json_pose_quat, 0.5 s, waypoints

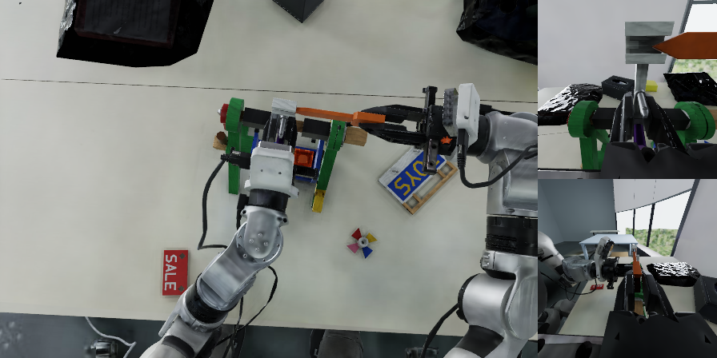R 362 -78 274, 6 100 0, 100 -6 3, 9. L 386 20 223, 100 -9 4, -9 -100 1, 10. Camera 145 19 834, 24 2 -97, 10 -100 0
{"right": {"position": [0.362, -0.078, 0.274], "rotation": [0.476, -0.508, -0.492, -0.523], "gripper": 0.009}, "left": {"position": [0.386, 0.020, 0.223], "rotation": [0.036, 0.692, -0.029, 0.721], "gripper": 0.010}}

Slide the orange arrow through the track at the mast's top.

{"right": {"position": [0.363, -0.064, 0.275], "rotation": [0.477, -0.509, -0.491, -0.522], "gripper": 0.000}, "left": {"gripper": 0.000}}
